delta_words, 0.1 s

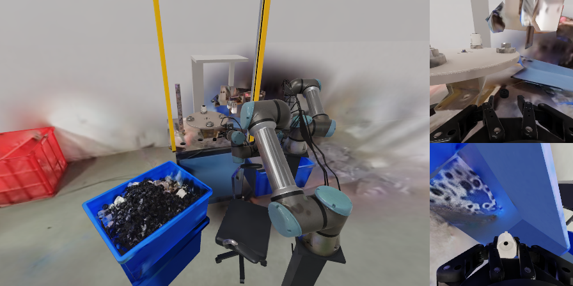R 603 1016 1478, -45 88 -14, -36 -32 -88, 37. L 76 662 1264, -21 38 90, 97 -1 23, 54. Camera 1325, 0 51 86, 100 0 0

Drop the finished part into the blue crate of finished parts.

R right 2 down 23 away 1 tipaway 1 cw 1 open 33 L close 1
